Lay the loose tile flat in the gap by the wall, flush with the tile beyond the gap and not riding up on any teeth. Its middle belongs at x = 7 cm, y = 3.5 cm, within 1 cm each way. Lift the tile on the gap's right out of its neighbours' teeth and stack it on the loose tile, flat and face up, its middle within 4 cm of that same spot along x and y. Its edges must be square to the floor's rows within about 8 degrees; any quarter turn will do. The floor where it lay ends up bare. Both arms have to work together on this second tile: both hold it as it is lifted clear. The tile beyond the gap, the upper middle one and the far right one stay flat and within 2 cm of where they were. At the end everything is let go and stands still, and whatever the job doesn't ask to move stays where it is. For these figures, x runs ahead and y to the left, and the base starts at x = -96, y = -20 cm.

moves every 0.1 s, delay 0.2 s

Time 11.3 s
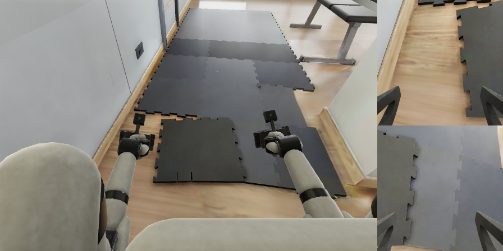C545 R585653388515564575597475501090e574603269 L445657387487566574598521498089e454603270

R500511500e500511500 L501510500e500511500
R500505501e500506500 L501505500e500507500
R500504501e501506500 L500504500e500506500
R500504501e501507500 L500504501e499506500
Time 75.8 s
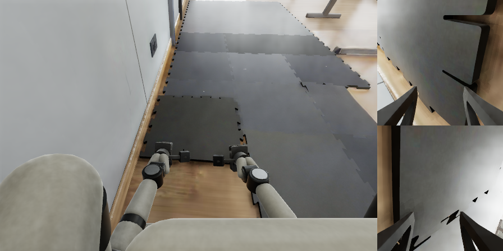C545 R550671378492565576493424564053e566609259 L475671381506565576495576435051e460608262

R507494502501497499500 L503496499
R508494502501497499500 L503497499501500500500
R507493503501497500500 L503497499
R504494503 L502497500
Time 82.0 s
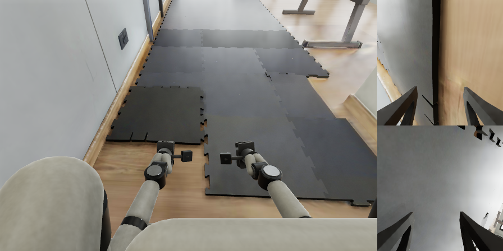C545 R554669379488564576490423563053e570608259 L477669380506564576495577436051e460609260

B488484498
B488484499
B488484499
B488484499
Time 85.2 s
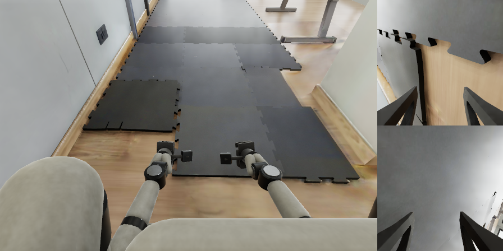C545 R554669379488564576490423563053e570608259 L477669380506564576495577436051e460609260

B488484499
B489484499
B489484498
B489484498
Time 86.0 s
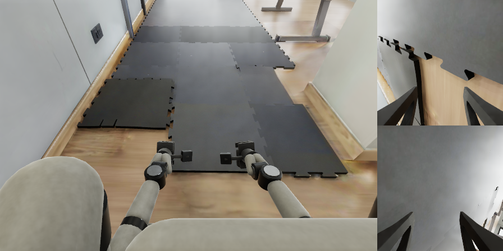C545 R554669379488564576490423563053e570608259 L477669380506564576495577436051e460609260

B488483498
B489483498
B489483499
B489484499
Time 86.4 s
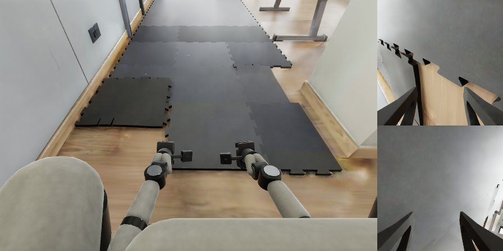C545 R554669379488564576490423563053e570608259 L477669380506564576495577436051e460609260

B488484499
B488484498
B488484498
B488484498
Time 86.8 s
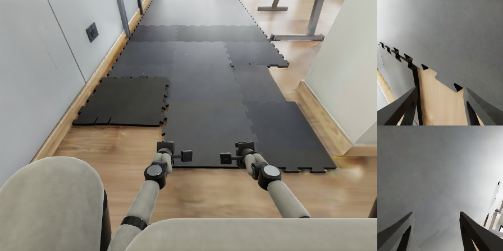C545 R554669379488564576490423563053e570608259 L477669380506564576495577436051e460609260

B489484499
B489484499
B489484499
B489483498
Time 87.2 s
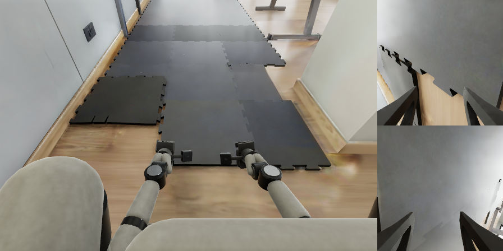C545 R554669379488564576490423563053e570608259 L477669380506564576495577436051e460609260

B488483498
B491488499
B494492499
B496496500
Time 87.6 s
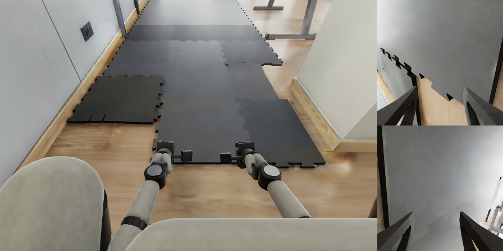C545 R554669379488564576490423563053e570608259 L477669380506564576495577436051e460609260

hold
hold
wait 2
R495498492500503500522 L493504499494500499500
R491496485500506500522 L485507498487499499500
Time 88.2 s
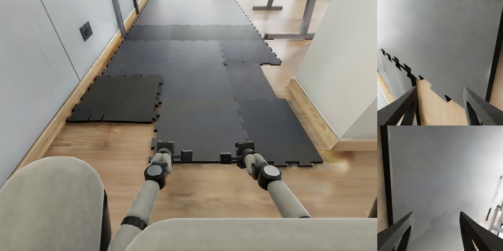C545 R554669379488564576490423563053e570608257 L477669380506564576495577436051e460608260

R486498478500507500514 L480508497483499499500
R486502476499507500500 L476503501484499499500
R487500477499508500500 L479503501485500498500
R487496480499508500500 L480505499484500499500
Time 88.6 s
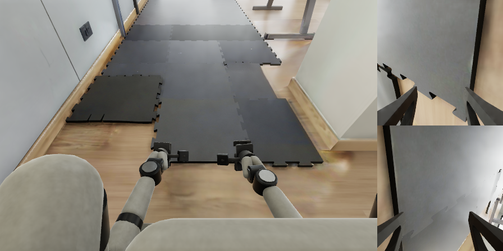C545 R550667371496563577496423563074e567610251 L470673378507580559497560420051e457607264

R492498488500505500500 L479508497483499499500
R498501495 L479507498484499499500
R502501499 L486502500491500499500
R502500500 L488501501492500499500
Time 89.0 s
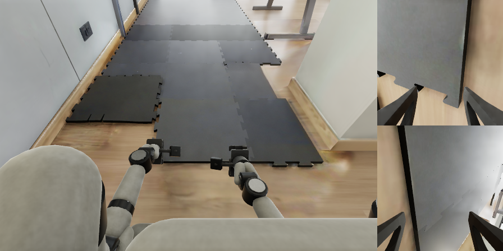C545 R546666367500564577500423564074e564611246 L463676377507590542499542409051e455604269

R502500500 L489504498489500499500
R502501500 L487506497489499499500
L493499502495499499500
L495500502495499499500
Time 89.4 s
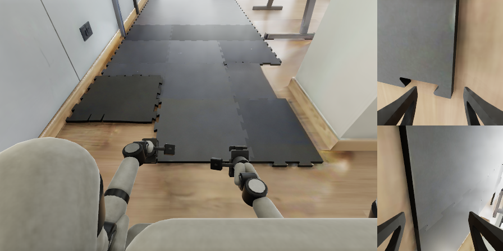C545 R547665367500564577500423564074e563611246 L458677376507595530499530405051e453601275

L495503499494500499500
L493503499494500499500
L493500501494500499500
L494500501494499498500
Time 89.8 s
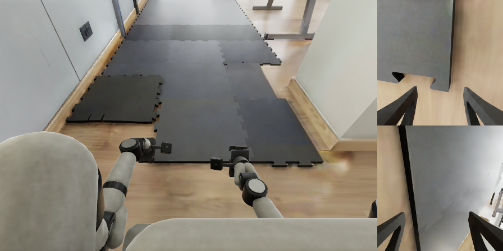C545 R547665367501563577500423563074e563611246 L455679376507597522499522403051e452598279

L496500501495499498500
L500499502
L502499501
L503500500
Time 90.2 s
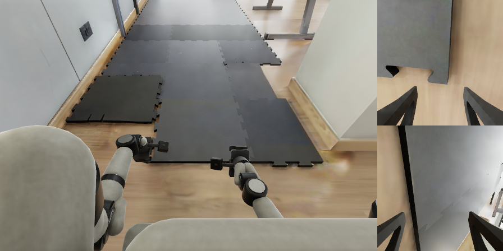C545 R547665368501563577500423563074e563611246 L453679376508598517500517402051e452596282

hold
hold
hold
hold
hold
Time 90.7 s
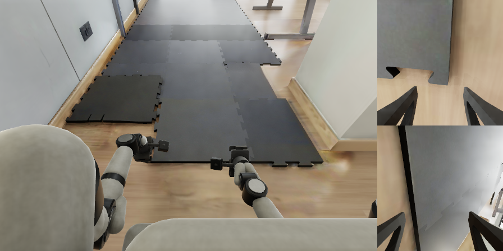C545 R547665368501563577500423563074e563611246 L454679376508598517500517401051e453596283

hold
L499506501
L499512502
L498513505
L498509507
L498505508
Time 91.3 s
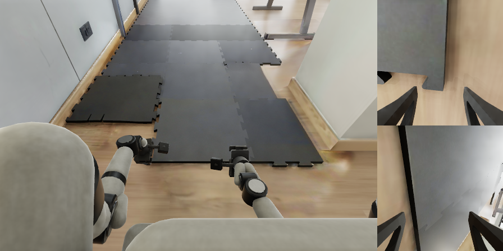C545 R547665367501563577500423563074e563611246 L454683375510598515501515401051e453594285

L499501507
L499501505
L499503503
L498504503
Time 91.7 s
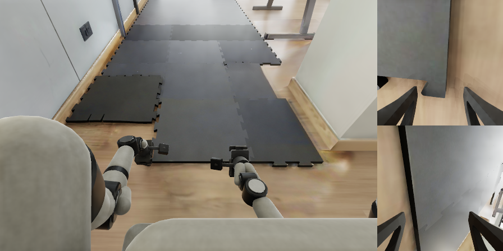C545 R547665367501563577500423563074e563611246 L453685376510598515501515401051e455591290

L499504503
L499504504
L499503505
L499501505
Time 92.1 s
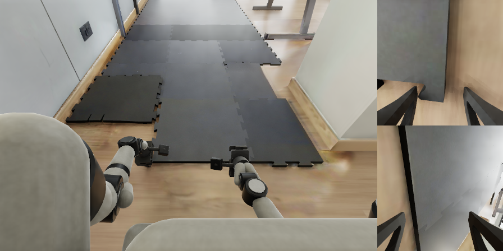C545 R547665367501563577500423563074e563611246 L453687376509598515501515401051e457589293

L500499504e500501499
L500499503e498505495
hold
L498503497
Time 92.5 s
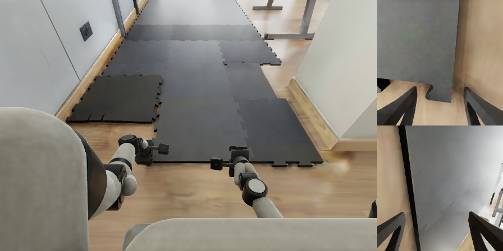C545 R547665367501563577500423563074e563611246 L453686378509598518501518402051e458587295

hold
hold
hold
hold
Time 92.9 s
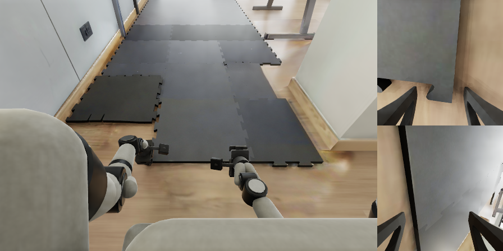C545 R547665367501563577500423563074e563611246 L453687378509598517501517402051e458588294

L500500500500500500460
L500500500500500500460
L500501500500500500462
L499500502502500500482
